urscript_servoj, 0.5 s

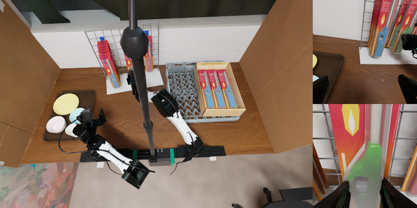R joints 43 145 101 45 31 0, 561 131 155, 98 18 0, 18 -98 0, 36. L joints 53 20 8 -1 50 2, 223 337 200, 99 6 -13, 7 -99 12, 91. Camera -186 -19 976, 49 -1 -87, -4 -100 -1
servoj([0.7492, 2.5383, 1.7600, 0.7790, 0.5462, -0.0014]) # right
rq_move(155) # right
servoj([0.9232, 0.3413, 0.1389, -0.0212, 0.8794, 0.0316]) # left
rq_move(0) # left

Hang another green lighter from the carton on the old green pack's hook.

servoj([0.7245, 2.6400, 1.9583, 0.6874, 0.5223, 0.0034]) # right
rq_move(255) # right
